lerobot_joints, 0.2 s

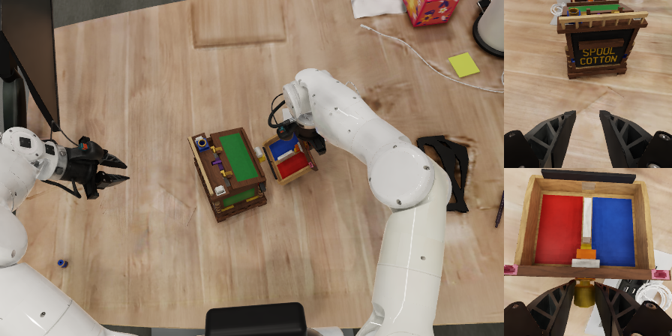R joints 12 -74 -43 -56 31 11 65, 548 -180 112, 3 -11 -99, 96 29 0, 20. L joints 139 53 -85 -76 -96 -27 -59, 458 289 190, 13 -64 -76, -98 -20 0, 26. Camera 16 -1 1169, 40 -2 -91, -7 -100 -1
{"right_j1.pos": 11.9, "right_j2.pos": -74.2, "right_j3.pos": -42.8, "right_j4.pos": -56.3, "right_j5.pos": 31.0, "right_j6.pos": 11.1, "right_j7.pos": 65.1, "right_grip.pos": 24, "left_j1.pos": 139.1, "left_j2.pos": 52.9, "left_j3.pos": -85.0, "left_j4.pos": -75.9, "left_j5.pos": -96.3, "left_j6.pos": -26.8, "left_j7.pos": -58.8, "left_grip.pos": 32}

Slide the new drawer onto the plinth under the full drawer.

{"right_j1.pos": 11.3, "right_j2.pos": -78.1, "right_j3.pos": -42.1, "right_j4.pos": -54.6, "right_j5.pos": 31.3, "right_j6.pos": 12.6, "right_j7.pos": 66.0, "right_grip.pos": 0, "left_j1.pos": 139.1, "left_j2.pos": 52.9, "left_j3.pos": -85.0, "left_j4.pos": -75.9, "left_j5.pos": -96.3, "left_j6.pos": -26.8, "left_j7.pos": -58.8, "left_grip.pos": 33}
